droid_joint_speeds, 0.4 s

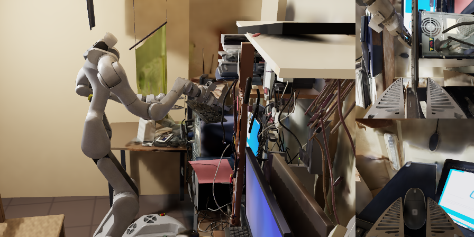R joints -39 8 -39 -89 37 -55 -38, 678 185 281, 79 33 -52, 38 -93 -1, 58. L joints 123 20 -27 -119 61 -21 12, 434 361 268, 99 -16 -7, -7 -1 -100, 58. Camera 116 -1756 938, 13 93 -34, 99 -14 0

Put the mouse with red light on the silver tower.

[0.02, 0.01, 0.00, 0.03, 0.00, -0.02, -0.01, 0.34, 0.00, 0.00, 0.00, 0.00, 0.00, 0.00, 0.00, 0.50]
